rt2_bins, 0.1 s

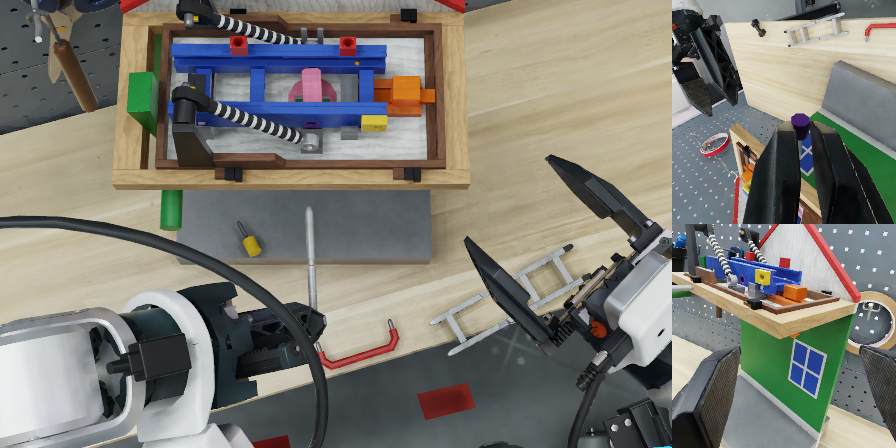R 240 -89 248, 86 51 8, 50 -86 11, 69. L 200 57 270, 10 -69 -72, 12 73 -68, 9. Camera 116 59 791, 26 -6 -96, -24 -97 0

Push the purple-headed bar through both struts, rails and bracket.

0 128 128 128 128 128 128 36 130 128 129 126 127 125 255
